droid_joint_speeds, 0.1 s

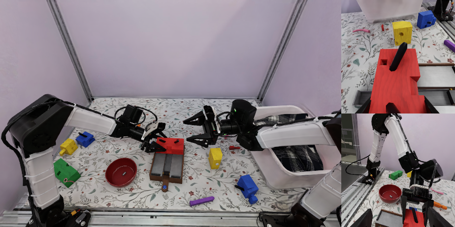R joints 37 92 43 46 -59 -10, 228 -45 237, -10 99 -2, 98 10 14, 73. L joints -33 109 58 4 52 40, 283 49 93, -9 -89 -45, -99 11 -2, 60. Camera -172 9 649, 77 2 -64, 2 -100 -1

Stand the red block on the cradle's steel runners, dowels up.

[0.00, 0.00, 0.00, 0.00, 0.00, 0.00, 0.22, 0.00, 0.00, -0.01, 0.02, 0.01, -0.02, 0.80]
